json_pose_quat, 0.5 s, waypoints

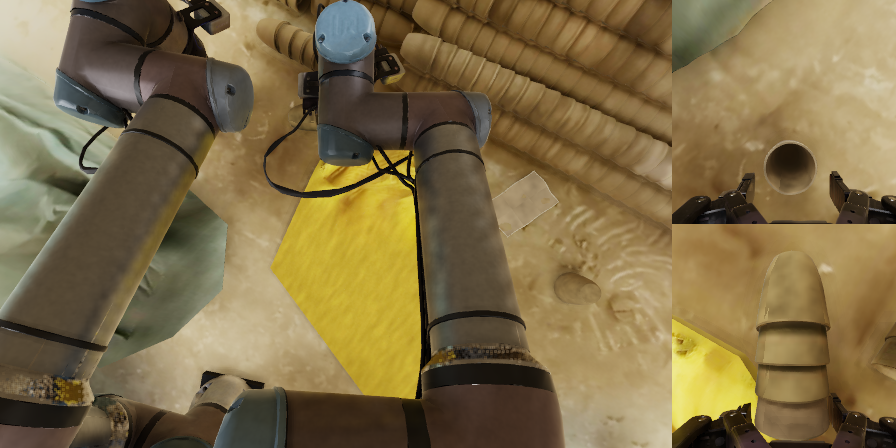R 674 31 24, 1 0 -100, 99 14 0, 72. L 662 300 109, 0 0 -100, 89 45 0, 73. Camera 425 -35 744, 2 9 -100, 17 -98 -9
{"right": {"position": [0.674, 0.031, 0.024], "rotation": [0.004, 0.655, 0.755, 0.000], "gripper": 0.072}, "left": {"position": [0.662, 0.300, 0.109], "rotation": [0.001, 0.526, 0.851, -0.002], "gripper": 0.073}}

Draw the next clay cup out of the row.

{"right": {"rotation": [0.003, 0.656, 0.755, 0.000], "gripper": 0.065}}
